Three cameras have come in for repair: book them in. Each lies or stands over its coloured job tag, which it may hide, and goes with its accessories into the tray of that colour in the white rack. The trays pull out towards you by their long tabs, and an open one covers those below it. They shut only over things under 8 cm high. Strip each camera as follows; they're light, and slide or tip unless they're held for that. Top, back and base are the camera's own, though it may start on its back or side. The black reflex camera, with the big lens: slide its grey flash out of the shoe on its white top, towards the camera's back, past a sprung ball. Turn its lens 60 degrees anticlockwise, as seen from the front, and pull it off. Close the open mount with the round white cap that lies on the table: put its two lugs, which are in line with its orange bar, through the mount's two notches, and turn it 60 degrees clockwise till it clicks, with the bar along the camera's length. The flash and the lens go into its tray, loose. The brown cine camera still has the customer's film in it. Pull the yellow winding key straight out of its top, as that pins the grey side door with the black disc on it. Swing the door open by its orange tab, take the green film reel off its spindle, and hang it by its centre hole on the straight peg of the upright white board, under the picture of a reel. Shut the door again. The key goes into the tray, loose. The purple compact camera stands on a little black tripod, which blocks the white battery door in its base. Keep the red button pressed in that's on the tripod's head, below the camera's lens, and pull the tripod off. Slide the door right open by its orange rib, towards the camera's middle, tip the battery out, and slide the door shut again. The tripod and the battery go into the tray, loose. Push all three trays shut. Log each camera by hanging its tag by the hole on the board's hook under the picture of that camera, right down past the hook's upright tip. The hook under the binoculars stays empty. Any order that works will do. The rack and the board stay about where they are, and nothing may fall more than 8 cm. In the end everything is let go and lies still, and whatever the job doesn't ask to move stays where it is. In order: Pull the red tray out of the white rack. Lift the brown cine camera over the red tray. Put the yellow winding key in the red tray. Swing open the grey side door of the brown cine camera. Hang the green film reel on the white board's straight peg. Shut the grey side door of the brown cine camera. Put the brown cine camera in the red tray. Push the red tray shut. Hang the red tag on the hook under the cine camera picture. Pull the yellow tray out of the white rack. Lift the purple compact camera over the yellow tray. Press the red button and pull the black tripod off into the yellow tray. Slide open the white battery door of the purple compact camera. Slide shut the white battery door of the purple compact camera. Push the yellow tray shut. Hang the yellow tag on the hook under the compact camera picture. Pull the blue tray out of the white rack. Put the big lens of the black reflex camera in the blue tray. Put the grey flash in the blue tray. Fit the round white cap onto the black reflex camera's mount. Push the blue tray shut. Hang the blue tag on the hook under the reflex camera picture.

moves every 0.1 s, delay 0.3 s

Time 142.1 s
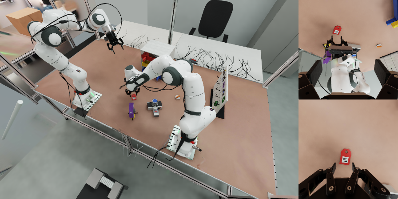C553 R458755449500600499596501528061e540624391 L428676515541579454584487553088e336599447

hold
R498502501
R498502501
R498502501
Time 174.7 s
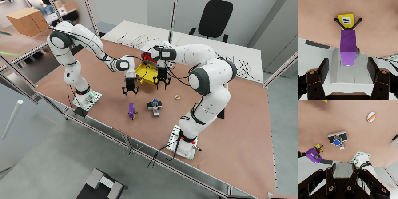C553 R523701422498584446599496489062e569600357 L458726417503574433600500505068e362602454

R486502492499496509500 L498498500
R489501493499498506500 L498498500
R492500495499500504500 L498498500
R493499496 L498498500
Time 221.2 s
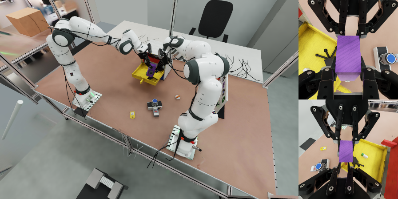C553 R513701479441580489497511599028e569605375 L503691481552585490504486401037e360602459

R496506504
R496505504
R497504503
R498501503
R499499503
R499497503500500501472
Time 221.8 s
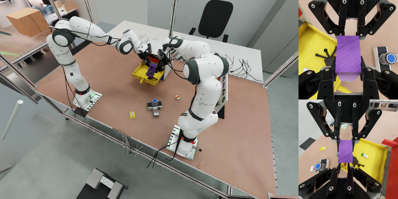C553 R512702479442580489497511599028e568606375 L503691481552585490504486401037e360602459

R499497503500500501472
R499497503500500501473
R499498500499499500489
R499498500499499500492
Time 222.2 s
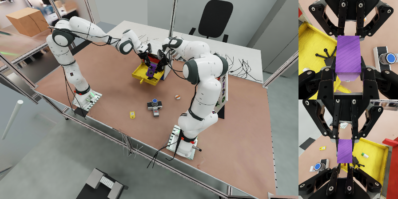C553 R512703479442581489498512599019e568606376 L503691481552585490504486401037e360602459

R499498499499499500492
R499498499499499500492
R499498499
R499498499
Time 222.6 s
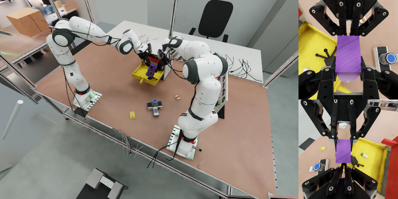C553 R512703480442580489498512599008e568606376 L503691481552585490504486401037e360602459

R499498499
R499498499
R498504498
R496510497
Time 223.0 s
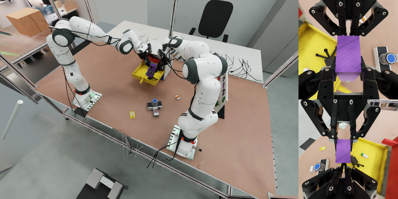C553 R512703480442580488497512599008e568606377 L503691481552585490504486401037e360602459

R494515496
R493519496
R494520497
R494521497 L501497501
R494521497 L502497501
R495520497 L502497501
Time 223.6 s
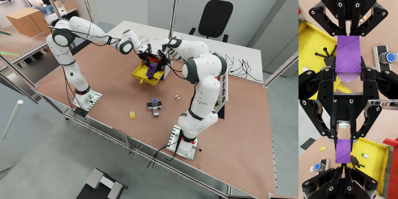C553 R511705480442580487497513599008e567607378 L503692481551585490504485401037e360602459

R495520497 L502497501
R495519497 L502497501
R495519497503501501492 L502497500
R496517497503501501492 L502497500
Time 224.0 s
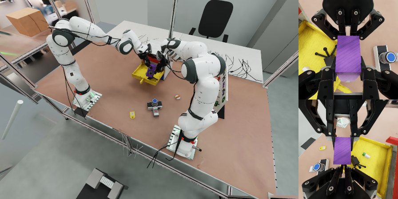C553 R510707479442581486496514599008e567608379 L503692481551585490504485401037e360602459

R497514497503501501492 L502497500
R498512497503501501492 L502497500
R498510498503501502492 L501498500
R498510497503501502492
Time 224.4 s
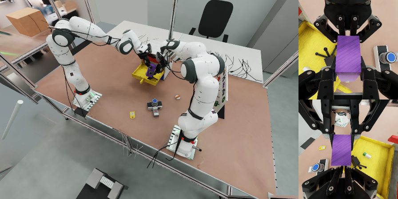C553 R509710479443581486497515599008e566608380 L503691481551585490504486401037e360602459

R498510497503501501492
R499509498
R501505498
R503502499
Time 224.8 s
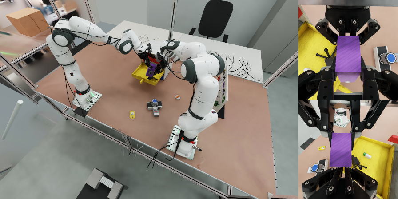C553 R509711479442580487497514599008e566608380 L503691481552585490504486401037e360602458

R504501498
R505501498
R505501498
R505501499
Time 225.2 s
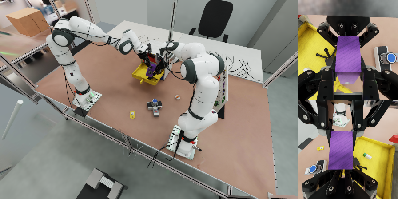C553 R508712479441580489498512599008e566608379 L503691481552585490504486401037e360602458

R504501499
R504501500
R504501500
R504501500
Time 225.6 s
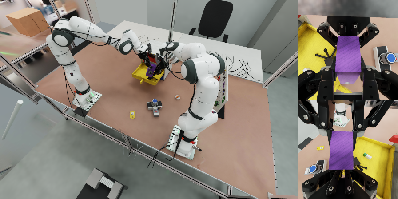C553 R508712479441580489498512599008e566608379 L503691481552585490504486401037e360602458

R504501500
R503501499499500500520
R503501499499500500520
R503501499499500500520
R501500500499500500510 L498502500
R497497501 L496505500
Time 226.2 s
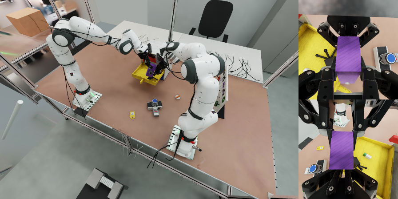C553 R508712479441580489498511599013e566608379 L503690481552585490504486401037e360602458

R495496501 L496506499
R495496501 L496506499
R495496501 L496506499
R496496502 L496505500
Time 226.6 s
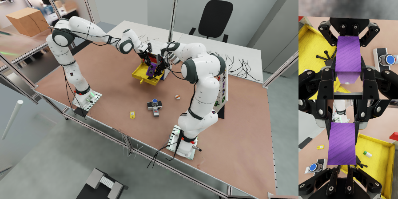C553 R510714478441580489498512599028e567608379 L504689481553584490504486401037e360602458

R497496502 L498503500
R498498501
R510497501
R521497501
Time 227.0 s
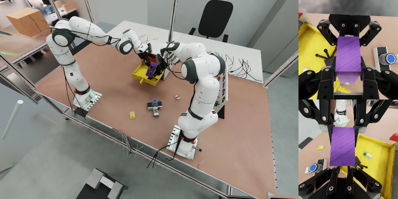C553 R509713478441580489497512599028e566608379 L503691481552585490504486401037e360602458

R531495502
R538494502
R540487492504495498500 L499500501500504504490
R538481482508489496500 L499500501500509508490
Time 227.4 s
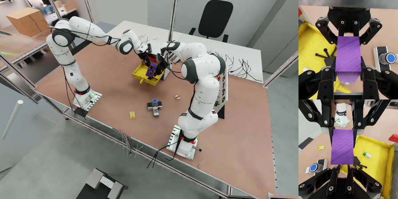C553 R510712479441580489498512599028e567607379 L503691481552585490504486401037e360602458

R533476469512485495505 L499499503502514512490
R528475458513483495505 L501498506503517513490
R523480457512485495505 L504500508503515511490
R518485450512484495500 L505503509503516511490
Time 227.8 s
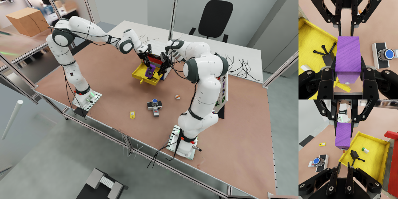C553 R520709479443581489494509599028e569606376 L501692480547587487502485401037e360602459

R513489447512483495500 L504505509504518511490
R509494452511484495500 L504505508503516510490
R502498450511484494507 L504505508504516510490
R498500450512483494507 L502505509505517511490
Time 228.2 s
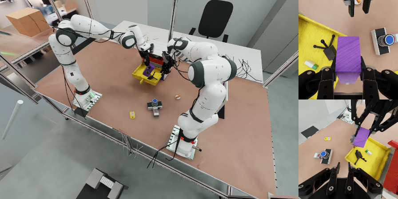C553 R526701469448585490479499598033e572602365 L499691481533593483490486402037e364603461

R496503453512484494507 L501504509505516510490
R493505452512484494500 L501504509505517510490
R491507452512484494500 L500505509505517510490
R489508452512484495500 L500506508505517510490
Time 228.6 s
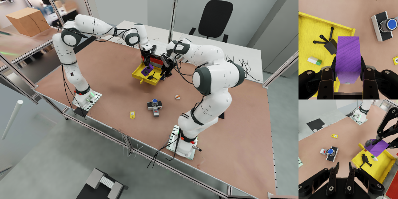C553 R525699456453588489463492593040e574599352 L497693482519597483478487403037e369606465

R487510452512484495506 L500507507506517510490
R485512453512484494506 L500507506506517509490
R484513454512484494506 L500507506506517509490
R490511466510487495500 L502505504505514507490
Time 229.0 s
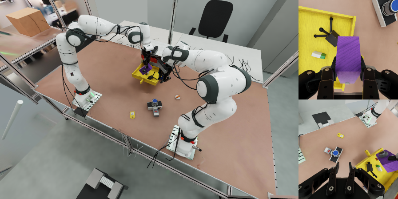C553 R519699443459591489449487585040e576599341 L493694486505599485466488407037e374608467

R489513468509487496500 L501505505505514507490
R488514469509487496500 L499506506506515507490
R484517467510485496500 L497507507507516508490
R488514473509488496500 L500505504506514506490
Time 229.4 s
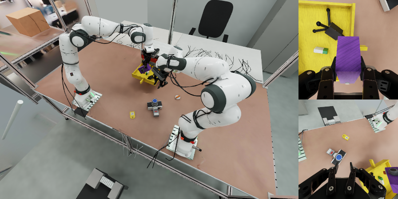C553 R512702431465593490437484576046e578600332 L491696488495599490456489411037e378611468

R486516473509488496506 L500506504506514506490
R485517473509487496506 L499506505507515507490
R481519471509486495506 L496507507508516508490
R486516477508488496500 L499506505506514507490
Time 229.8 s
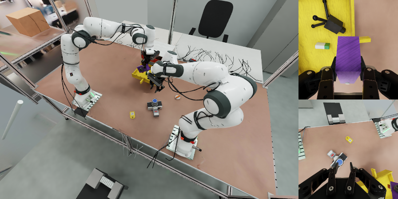C553 R505706421469595491426482565046e578600328 L489698490486599498446491416037e381613468

R485517478508488496500 L499506505506514506490
R483520480508487496500 L498507506507515507490
R478523478508486495500 L496507508508516508490
R483521483506488496500 L498506505507514506490
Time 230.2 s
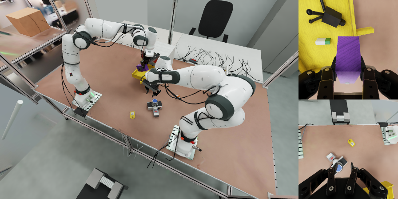C553 R498710414473596492419482556052e578600327 L486699492480598506439492421037e383614468

R480525485505488496507 L498507504507514506490
R477528488505487495507 L497507505508515506490
R472532487506485495507 L494509507509517507490
R476527490504488496500 L494508504507514506490
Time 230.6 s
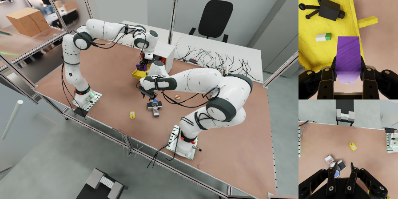C553 R491714406477597494413482545052e577600328 L484701494475596515431493428037e384614467

R472528492504488496500 L493509504508514506490
R470529495504487496500 L493508505509515506490
R465532494504486495500 L492509506510517506490
R470527495502489496500 L494507503508515505490
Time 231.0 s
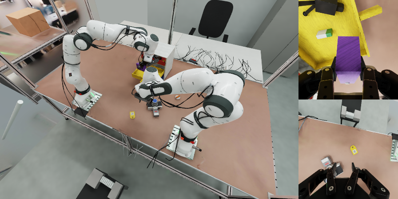C553 R484722401483598496406485531059e572600333 L482703496472593526424495436037e385615466

R468530497502488496500 L495507502508516504490
R466533501502487496500 L495506503509517504490
R463537502502486496500 L494506504511518504490
R469531501501489497500 L494504502509515503490
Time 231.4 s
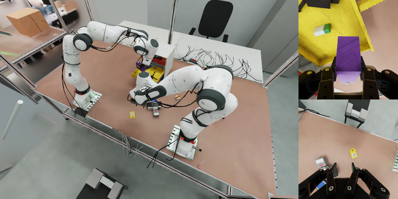C553 R477729398488599498403489520059e566599341 L480706498470589535418495443037e385615465

R469534504500489498500 L494504500509516503490
R469536509501487497500 L494503501509517502490
R467540511501486496500 L494504502511518503490
R472534508500489497500 L494503501508515502490
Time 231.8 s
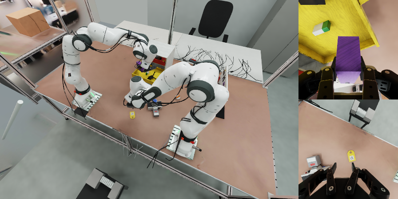C553 R469737398493600499400493506059e557601352 L479708500471584546413497452037e384614463

R472536511500489497500 L494504500510517503490
R474538516500488497500 L495505501513520502490
R479532515501490497500 L495504499511518502490
R485523510500493498500 L495506496511517502490
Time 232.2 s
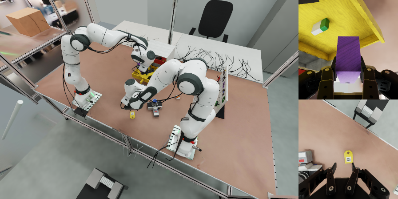C553 R462746400497600500400497493059e549606364 L478710501475578557408498461037e383613461

R491514505500496499500 L496505496512517501490
R496506502 L498513496509513499490
R499502501 L498521495505510499490
L498523495502506499490
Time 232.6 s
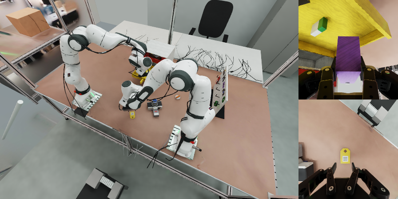C553 R457754404500600499401499485059e543612373 L477712503482570569403499475037e381612460

L500522497502505499490
R501502501 L502520498501504499490
L504519498501504499490
L505518498501504500490
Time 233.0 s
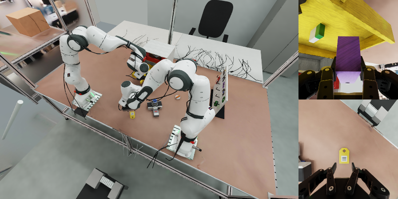C553 R456755404499600499401499484059e542613374 L476717502486567573402500482037e381612459

L505516498501504500490
L505514497501504499490
L505514497501504499490
L505513497501504499490
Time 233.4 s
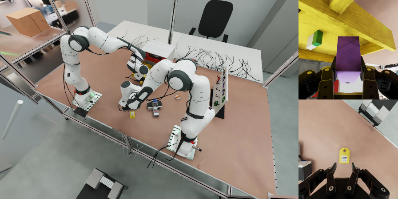C553 R456755404500600500401500483059e542613374 L475722502486567573402500482037e383612460

L504512497501504499490
L504509497501503499490
L504507497501503499490
L505505497501504499490
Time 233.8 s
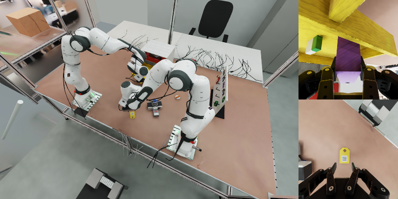C553 R456755404500600500401500483059e542613374 L476725502487566574402500482037e384613460

L505504497501504499490
L505504497501504500490
L503504497
L501503497
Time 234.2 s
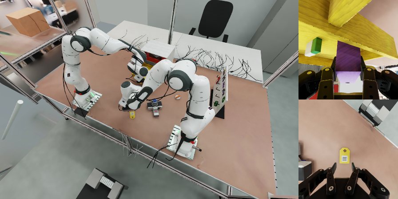C553 R456755404500600500401500483059e541613374 L476725503487566574402501483037e384614460

L501502498
hold
hold
hold
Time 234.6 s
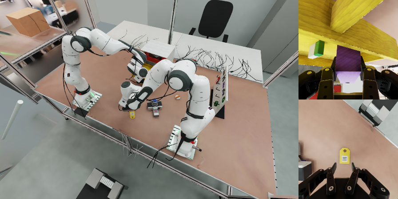C553 R456755404500600500401500483059e541613374 L477727502489566575401500485037e385614460

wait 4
L500499500499500499518
L500499500499500499518
L500499500500500500518
L499499500500500500512
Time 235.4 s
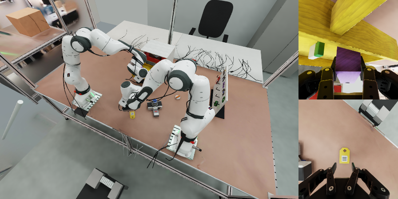C553 R456755404500600500401500483059e541613374 L477727502489566575401500485037e385614460

hold
hold
hold
hold
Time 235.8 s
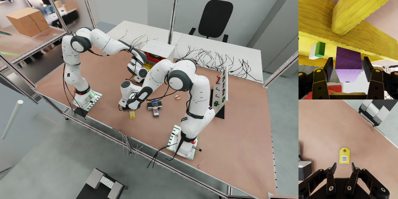C553 R456755404500600500401500483059e541613374 L477726502490566575401501486056e385614460

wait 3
L499492495
L500484491
L500477486
L499473483
L498470482
L497469481498499503500
L497469481497498503500
L498469481497498504500
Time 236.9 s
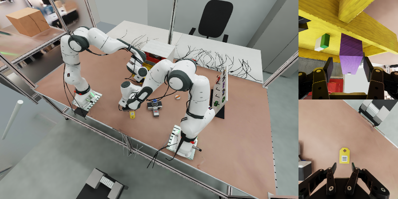C553 R456755404500600500401500483059e541613374 L478720499492565576401504487056e382612458

L499474488496503504491
L500481495496509505490
L490494499495514505478
L481505501495519504486
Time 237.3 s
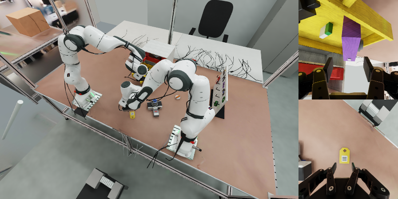C553 R456755404500600500401500483059e541613374 L479710496493564576401505487056e378610457

L468517501496521503473
L459523500499521503486
L460521498500518503487
L460522495500517502485
